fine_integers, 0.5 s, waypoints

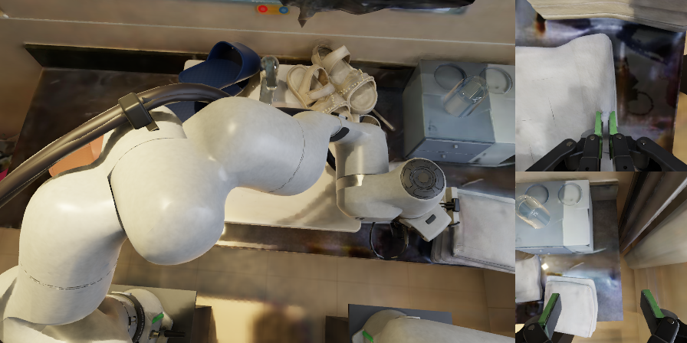R 350 -650 398, 49 1 -87, 0 -100 -2, 91. L 293 -306 55, 6 -19 -98, -100 -3 -6, 10. Camera 70 -3 946, 33 4 -94, 8 -100 -2
35035,-64957,39845,-30268,133,-7850,9080,29332,-30598,5547,21759,-21182,2690,983

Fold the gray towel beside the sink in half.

35035,-64961,39849,-30269,133,-7851,9080,36990,-30338,10427,20827,-20261,190,0
